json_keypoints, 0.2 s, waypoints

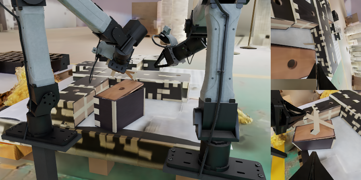R 369 -15 263, 19 83 -52, 94 -30 -14, 0. L 370 141 252, 78 41 -47, 58 -20 79, 2. Camera -474 -203 430, 91 30 -30, 31 -95 0
{"right": {"points": [346.3, -114.9, 325.8, 359.1, -12.0, 264.5, 378.0, -18.0, 261.7]}, "left": {"points": [276.4, 91.4, 308.5, 376.4, 138.6, 260.5, 363.7, 143.0, 243.3]}}

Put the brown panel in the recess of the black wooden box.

{"left": {"points": [277.9, 93.6, 305.5, 377.0, 140.0, 255.2, 365.2, 144.0, 239.5]}}
